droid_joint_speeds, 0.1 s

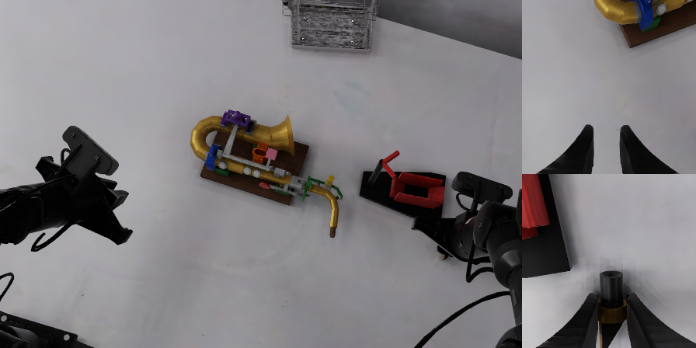R joints 1 117 -68 0 38 5, 388 -273 14, 13 0 -99, -2 -100 0, 18. L joints -6 66 -29 -23 29 35, 255 242 135, 49 -20 -85, -37 -93 0, 18. Camera 91 -45 899, 32 12 -94, 34 -94 0

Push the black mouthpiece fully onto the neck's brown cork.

[0.10, -0.24, 0.03, -0.02, 0.23, 0.10, 1.00, 0.00, 0.00, 0.00, 0.00, 0.00, 0.00, 0.82]
